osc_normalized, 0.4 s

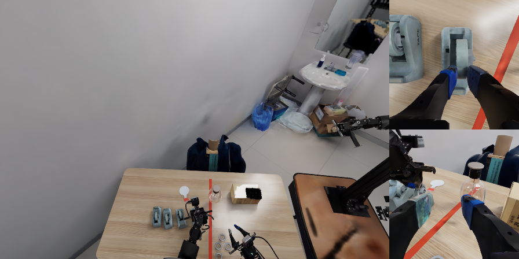R 240 -109 199, 83 56 0, 56 -83 0, 32. L 338 85 103, 42 13 -90, 32 -95 2, 12. Camera -69 66 1278, 68 4 -73, 6 -100 -1

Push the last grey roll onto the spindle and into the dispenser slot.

[0.000, 0.000, 0.000, 0.000, 0.000, 0.000, 0.30, -0.001, 0.010, -0.004, 0.000, 0.011, -0.014, 1.00]
